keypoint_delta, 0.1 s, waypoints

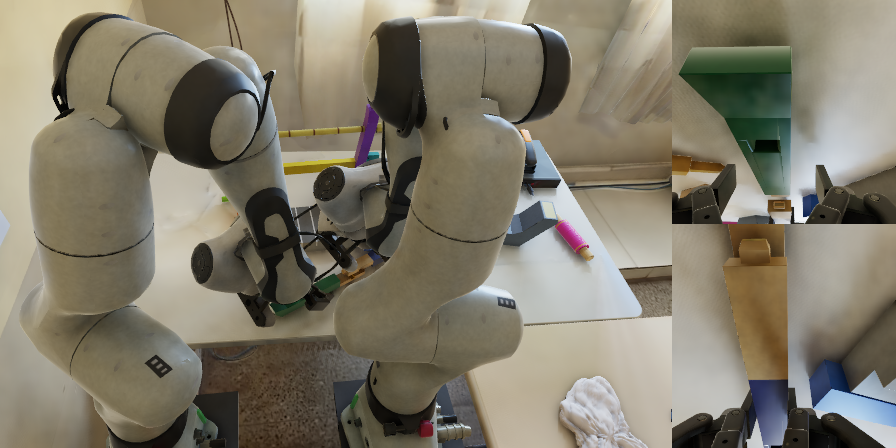R 176 891 724, 42 87 28, -56 0 83, 27. L 28 901 624, 59 71 39, -56 0 83, 70. Camera 922, 5 74 67, 100 -7 0

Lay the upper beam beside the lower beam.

R500500500485500522515500477 L500497499496502504501502496
